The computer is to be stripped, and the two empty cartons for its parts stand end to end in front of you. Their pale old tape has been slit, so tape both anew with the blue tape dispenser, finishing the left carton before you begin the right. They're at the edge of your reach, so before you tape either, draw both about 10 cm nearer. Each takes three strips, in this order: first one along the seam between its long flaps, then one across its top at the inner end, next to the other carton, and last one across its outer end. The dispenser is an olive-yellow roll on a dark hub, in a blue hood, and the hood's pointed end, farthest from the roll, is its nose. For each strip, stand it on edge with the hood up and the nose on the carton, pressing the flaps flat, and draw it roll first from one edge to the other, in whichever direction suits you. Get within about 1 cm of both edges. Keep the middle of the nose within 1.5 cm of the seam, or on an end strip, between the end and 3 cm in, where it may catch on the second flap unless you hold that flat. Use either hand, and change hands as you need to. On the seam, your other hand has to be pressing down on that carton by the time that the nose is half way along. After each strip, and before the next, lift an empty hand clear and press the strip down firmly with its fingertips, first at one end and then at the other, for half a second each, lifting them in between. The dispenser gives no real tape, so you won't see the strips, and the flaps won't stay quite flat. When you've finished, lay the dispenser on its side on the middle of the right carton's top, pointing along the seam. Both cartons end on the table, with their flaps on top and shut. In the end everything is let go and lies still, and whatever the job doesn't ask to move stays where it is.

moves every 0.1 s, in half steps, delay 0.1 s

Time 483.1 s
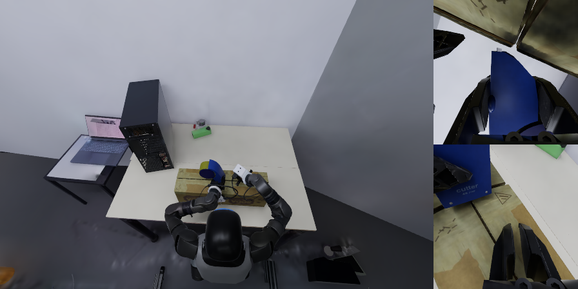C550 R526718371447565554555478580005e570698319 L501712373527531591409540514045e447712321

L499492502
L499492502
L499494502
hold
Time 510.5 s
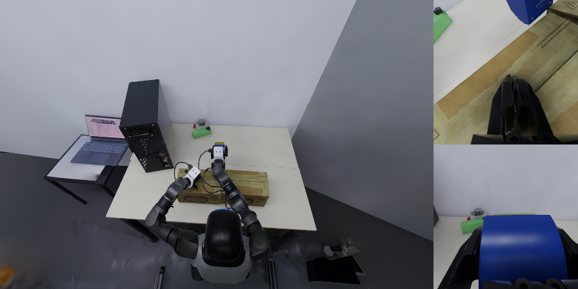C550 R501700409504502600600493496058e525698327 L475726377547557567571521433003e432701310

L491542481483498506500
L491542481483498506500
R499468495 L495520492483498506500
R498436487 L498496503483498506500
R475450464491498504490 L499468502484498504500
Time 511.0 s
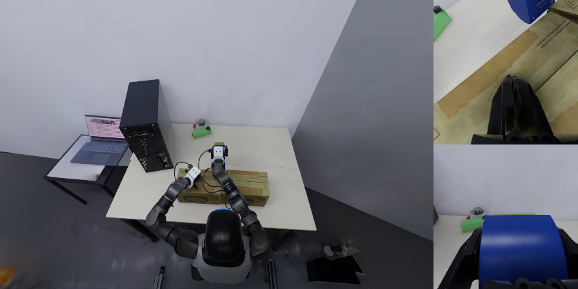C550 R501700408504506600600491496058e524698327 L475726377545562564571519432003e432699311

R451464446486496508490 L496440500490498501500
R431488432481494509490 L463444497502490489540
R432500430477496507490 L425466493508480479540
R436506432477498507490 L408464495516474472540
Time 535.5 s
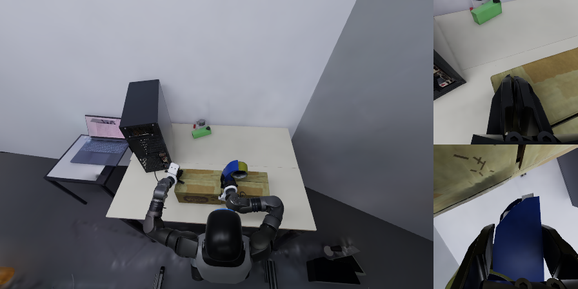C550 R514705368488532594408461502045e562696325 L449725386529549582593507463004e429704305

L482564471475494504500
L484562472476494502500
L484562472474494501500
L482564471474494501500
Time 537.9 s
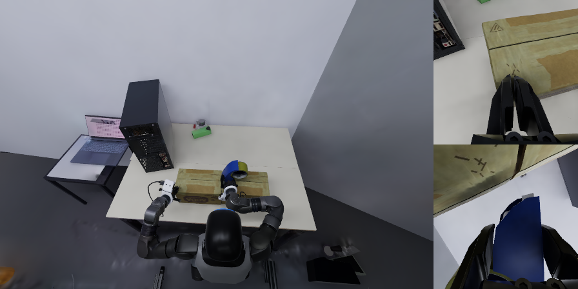C550 R514705368488532594408461502045e562696325 L446725359523553582596502471004e427711284

L490566469495498504500
L488558472484498504500
L488558472475498504500
L488558472474496501500
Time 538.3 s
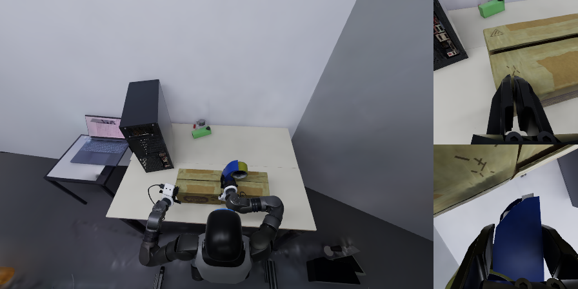C550 R514705368488532594408461502045e562696325 L446725359523544587596507471004e429714279

L488558472474496501500
L488558472474496501500
L488558472474496501500
L488558472474496501500
L488558472474496501500
L488558472474496501500
L490522489474496501500
L490488506474496501500
L493464500473496498500
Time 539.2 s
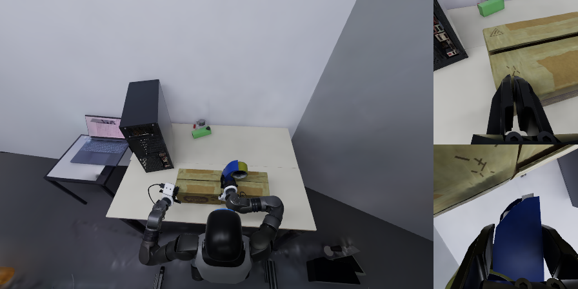C550 R514705368488532594408461502045e562696325 L446725360522551583595506471004e428712282

L491438495485496498500
L539458509491516507500
L585486529495536516500
R500512500493500500490 L595514532493540517500e499446546
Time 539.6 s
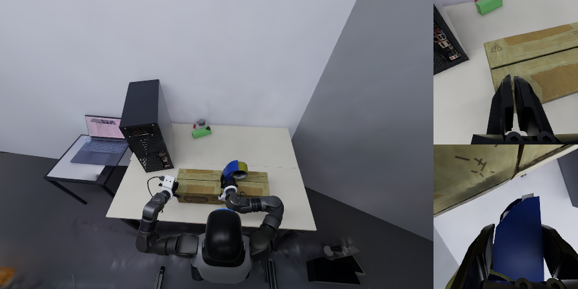C550 R514705368488532594408461502045e562696325 L453714363528552580592510462004e426703292

R498526499488502500490 L575526526491534516500e503456539
R499538497483502502490 L558526520491526511500
R499540497483502502490 L557522522494524510500
R503536499488502500490 L570522534494532518500
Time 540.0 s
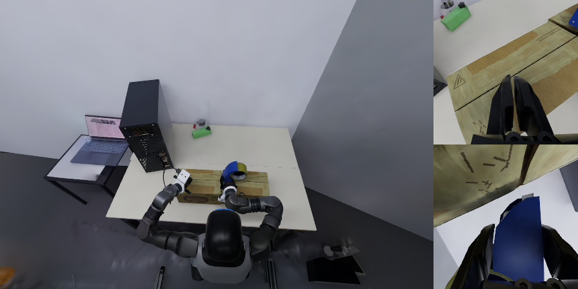C550 R514710368489539591408461506045e561697325 L468715367541555573580516443004e428697303

R500530500e496502502 L595524544493542524500
R500526500e496502502 L605530550493546528500
R500526500 L601540550491546532500
R503522499 L551536535493526524500
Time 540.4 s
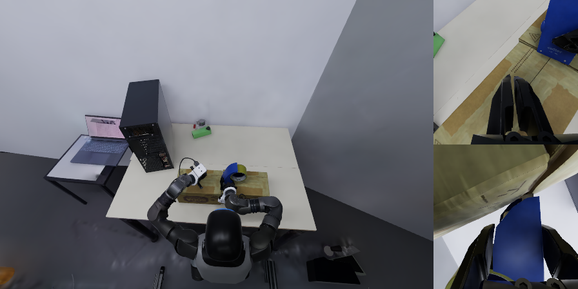C550 R513713368488539591409459505045e561698325 L491715375556561556552526419004e436695317

R504520498 L507526523496506514500
R506518497495502497490 L482516510497494505500
R506518497493502496490 L489504507
R506518497493502496490 L490502506
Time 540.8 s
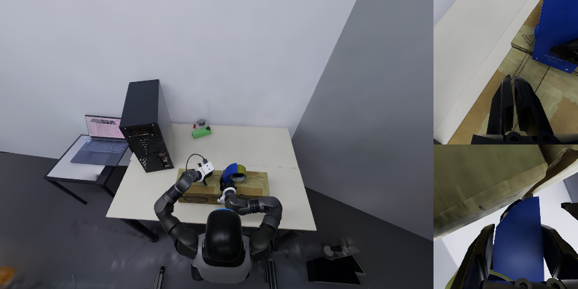C550 R513713368487538592409459505045e561698325 L492717376555564554550527418004e440694322

R506518497493502496490 L490502506
R505514496495502497490 L491500504
R504514498 L494500503
R504512498 L496498502
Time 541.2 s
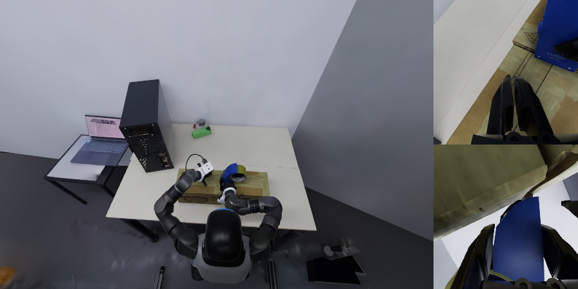C550 R513713368487538591409459504045e561699325 L491718377554565554551526418004e440694322

R504512498 L496498502
R505512499
R505510499
R505510499
R505510499
R505508499
R513508501 L513500498
R522508502 L525500496
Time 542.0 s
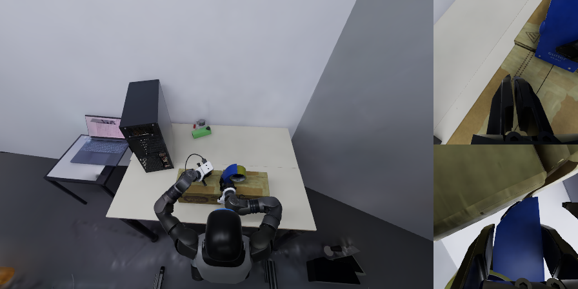C550 R513714368487539591409459504045e562698325 L491718377553564555552527419004e441694322

R538508499 L545502494
R546508497 L562502490
R551506495497506498490 L572506489
R550506494 L573510490
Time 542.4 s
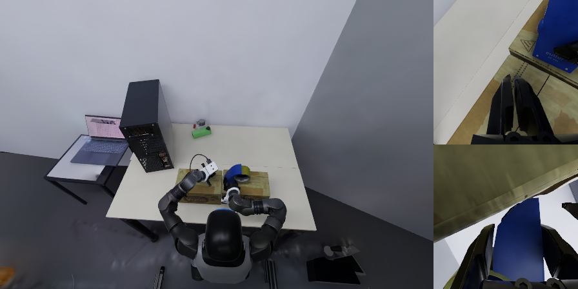C550 R520714369489539591409460506045e567697321 L499719377553564555552527419004e446696325

R551506493 L568518491
R551506493 L557526494
R549506492497502501490 L540534496
R551506493 L526544495
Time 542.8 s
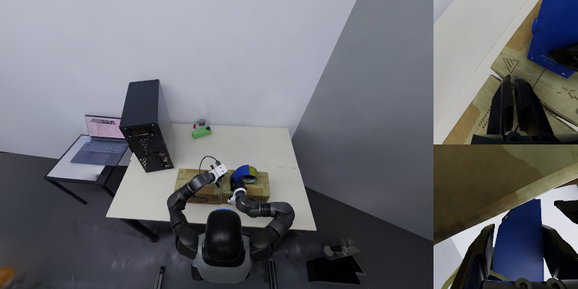C550 R530714368490539592409460507045e575695315 L510724376553564555552526419004e452700328

R552506494497504501490 L507556488
R552506494 L497560482
R553506492497504498490 L494550478
R558504492 L494544478491504507500
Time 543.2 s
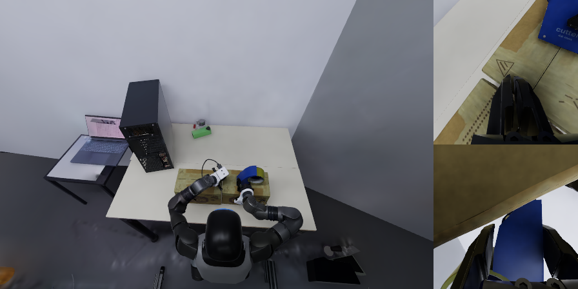C550 R540715367492539592409460509045e580691307 L511726377556557560553530421004e452704327

R558504492 L494544478487502511500
R558504492 L493544480485502510500
R555506493 L493544480485502510500
R557506494 L493544480485502510500
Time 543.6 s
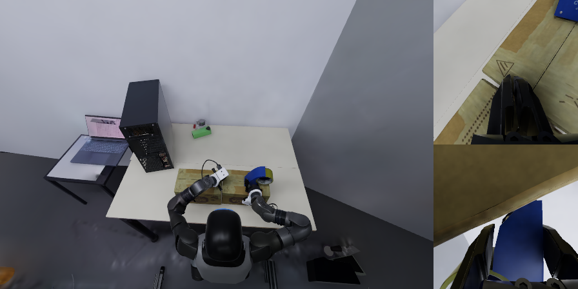C550 R549715366493540592409460510045e584687300 L511726377556557560553530421004e451705327

R559504495 L493544480485502510500
R562504497 L493544480485502510500
R562504497 L493544480485502510500
R562506497 L493544480485502510500
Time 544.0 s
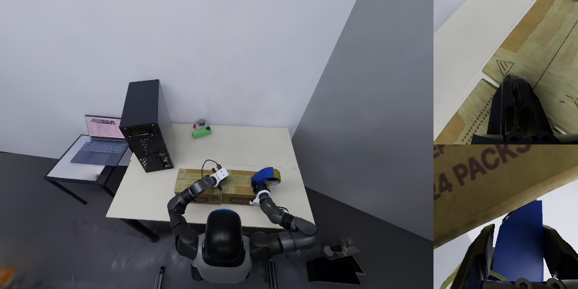C550 R558715366492540591409460509045e585683292 L511726377556557560553530421004e451705327

R565506496 L493544480485502510500
R566504495 L494544478485502510500
R566506495 L493544480485502510500
R561506494 L492544479485502510500
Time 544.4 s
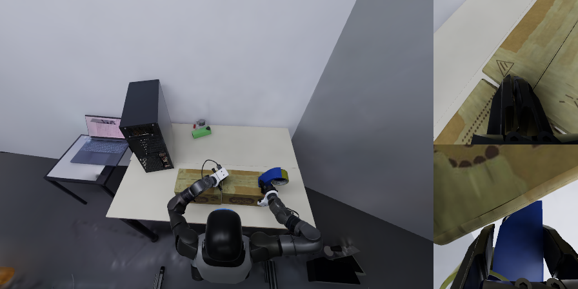C550 R568715365491540591409459509045e585679287 L511726377556557560553530421004e451705327

R546506497 L493544480485502510500
R542506495 L493544480485502510500
R537506496 L493544480485502510500
R540506496498506499490 L493544480485502510500
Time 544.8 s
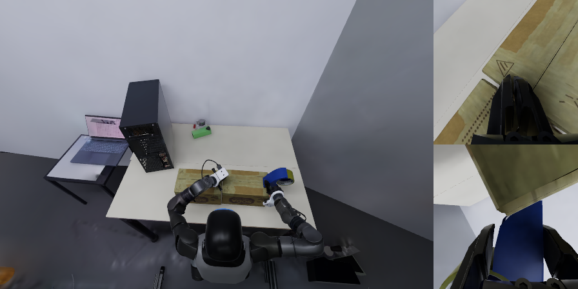C550 R574715365490540591409459508045e585678285 L511726377556557560553530421004e451705327

R535506495498506499490 L493544480484502511500
R528506496497506498490 L493544480484502511500
R528506496497504498490 L494544478485502510500
R528506496 L494544478485502510500
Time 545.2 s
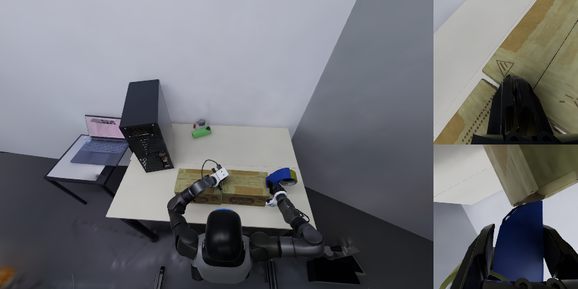C550 R577715365490539591409458508045e585678285 L511726377556557560553530421004e451705327

R531506495497506498490 L494544478485502510500
R531506495497506498490 L493544480485502510500
R524506495497506498490 L493544480485502510500
R519504495 L492546479485502510500
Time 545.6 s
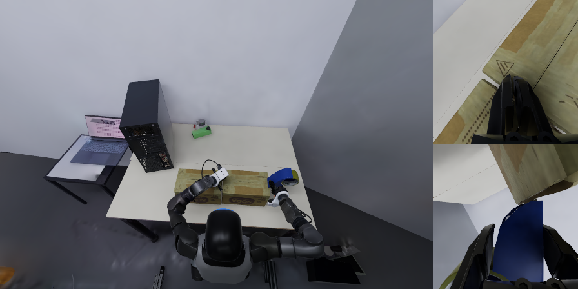C550 R581716364493541591409460512045e585678284 L511726377556557560553530421004e451705327

R505498499 L493544480485502510500
R502486504 L493544480485502510500
R504482505507500500490 L493546480484502511500
R504482505507500500490 L494544478484502511500
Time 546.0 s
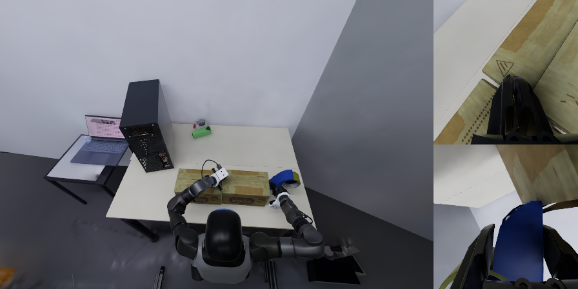C550 R581718363493544589409460513045e585678284 L511726377557557560553530421004e451705327

R503484506507500500490 L494544478485502510500
R503486506 L494544478485502510500
R502490504 L493544480485502510500
R499496502 L493544480484502511500
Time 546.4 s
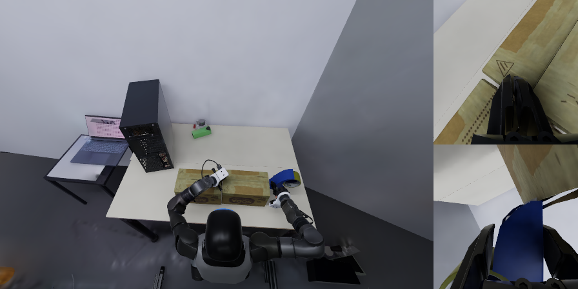C550 R581717364493542590409460512045e585677284 L511726377557557560553530421003e451705327

L493544480484502511500
L494544478485502510500
L494544478485502510500
L494544478485502510500
R500470500 L493544480485502510500
R500438500 L493544480485502510500
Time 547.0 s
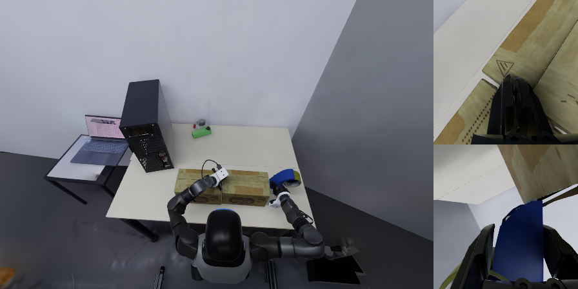C550 R582715364494541591409460512045e585677283 L511726377556557560553530421003e452704327

R487434499 L500518488485502510500
R469450498 L508492498485502510500
R425476502497484501490 L506462497485502510500
R390488505501472498490 L506436497492502505500
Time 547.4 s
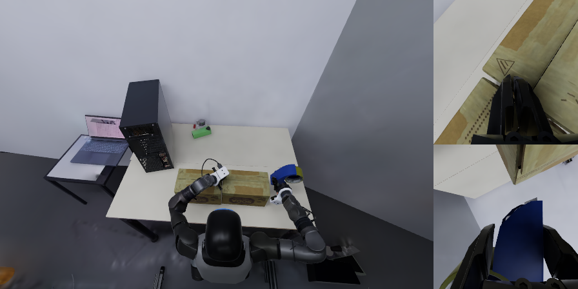C550 R578704365493540591409460511045e584675281 L510724377553563557552529420003e453701328

R367498505502462497490 L512410479503508476540
R362498505503460495490 L516396465510514452540
R364494506506460494490 L520380454515520435540
R362494505506462494490 L526364452523524430540
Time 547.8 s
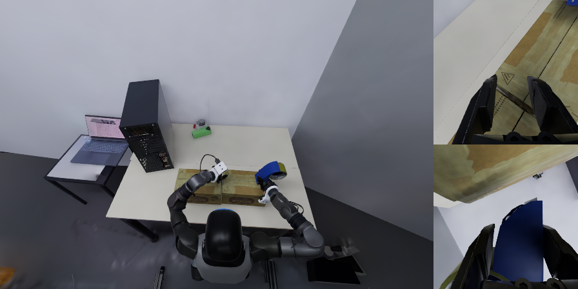C550 R555704366472540587409461489045e585677288 L512708374567549556554520418048e451699328

R365494504506462494490 L526362452524524428527
R368494504506462494490 L524362451523524430512
R371496503506462494490 L519406465516516454500
R371496503507462492490e471540585 L512454475507510476500
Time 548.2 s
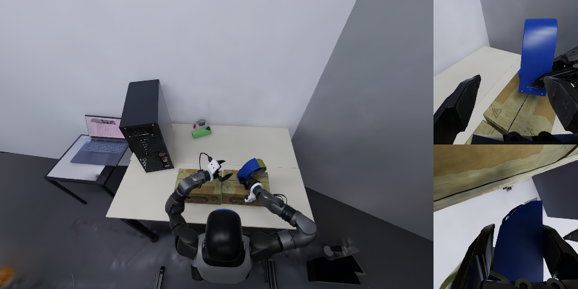C550 R528704368451538578414463464045e583683301 L516686368585511552551510415076e449704326

R421496504506476494490e479530555 L508490486501506494500
R466492503506490497490 L511500490499506497500
R501490505506500497490 L511502490500506500500
R497494501 L511502490
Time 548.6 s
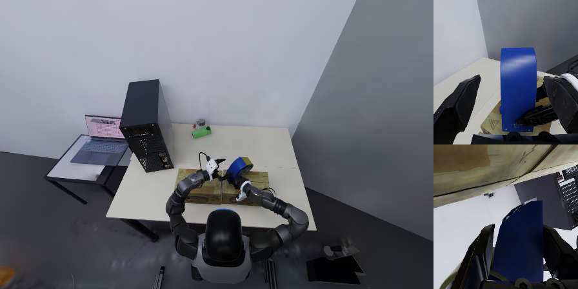C550 R521704369446538575416465458045e581686307 L516684368585508552551509414076e449705325

R496496500 L509504493
R496496500 L507504492
R496496500 L505502496
hold
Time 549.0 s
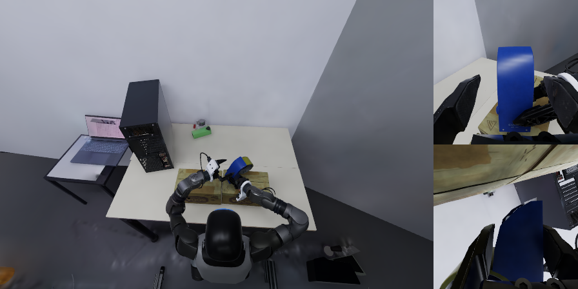C550 R521703369446537575417466457045e581686307 L517685367586509550550509414076e449705326

hold
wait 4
L524502510
L547506518497498501500
L559508530
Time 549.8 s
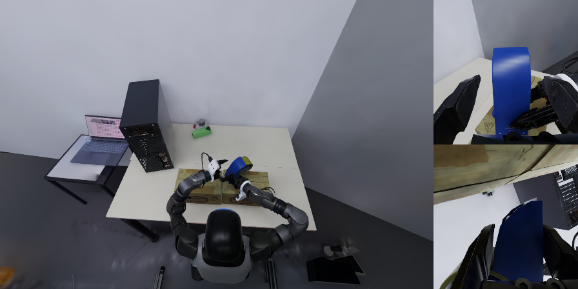C550 R521703369446537575417466457045e581686307 L522685366587509548547508412076e452704327

L553510540499494502500
L554510543
L554510543
L546508536
